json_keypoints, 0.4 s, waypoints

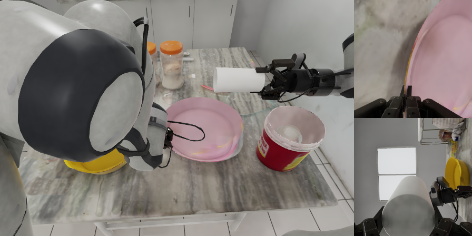R 540 -233 332, 0 100 0, 0 0 -100, 73. L 496 49 40, 34 -44 -83, 51 -65 56, 4. Camera -4 0 717, 70 2 -72, 2 -100 -1
{"right": {"points": [539.2, -353.1, 332.1, 539.8, -233.2, 378.9, 539.6, -233.0, 285.8]}, "left": {"points": [454.7, 101.4, 139.2, 502.2, 41.1, 46.2, 489.8, 56.8, 32.8]}}

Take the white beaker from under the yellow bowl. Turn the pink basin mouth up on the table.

{"right": {"points": [539.8, -353.4, 332.0, 540.2, -233.5, 358.9, 540.1, -233.4, 305.8]}, "left": {"points": [454.7, 101.5, 139.2, 511.4, 29.5, 56.2, 480.6, 68.5, 22.8]}}
